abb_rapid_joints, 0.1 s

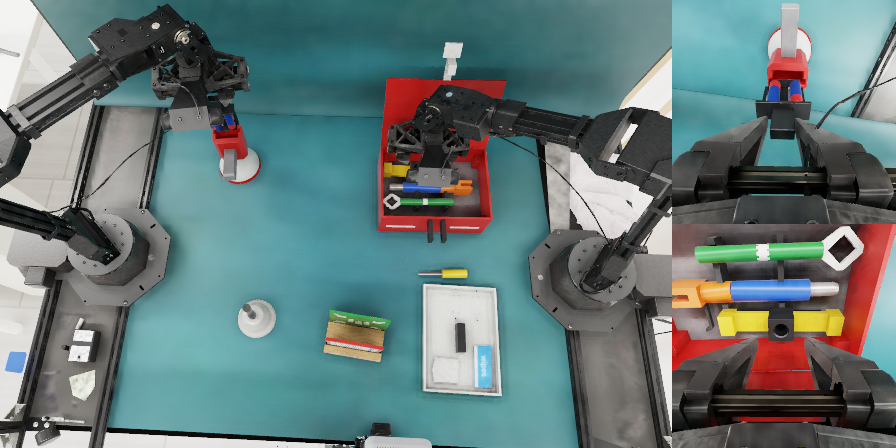R joints -35 14 14 0 62 -124, 220 -138 93, 0 0 -100, 0 100 0, 45. L joints 46 -11 13 2 83 128, 235 251 248, 10 -3 -99, -14 99 -4, 21. Camera -254 9 988, 34 2 -94, 5 -100 0
T_ROB_R: MoveAbsJ [-34.8,13.8,14.3,0.1,61.7,-123.6], vmax, fine, tool0;
T_ROB_R: g_MoveTo 45.3;
T_ROB_L: MoveAbsJ [45.6,-11.4,13.2,2.5,83.2,127.6], vmax, fine, tool0;
T_ROB_L: g_MoveTo 21.4;

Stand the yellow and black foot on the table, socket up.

T_ROB_R: g_MoveTo 45.9;
T_ROB_L: MoveAbsJ [47.3,-9.8,14.5,0.5,82.7,129.5], vmax, fine, tool0;
T_ROB_L: g_MoveTo 5.9;
